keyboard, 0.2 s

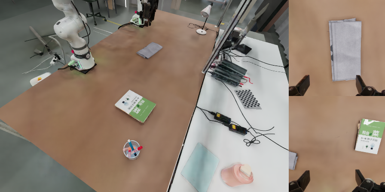R 46 292 713, -4 100 1, -36 0 -93, 87. L 55 537 1262, 8 99 -13, 76 -15 -63, 87. Camera 777, 5 80 59, 100 -7 0

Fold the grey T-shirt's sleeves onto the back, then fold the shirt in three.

esc
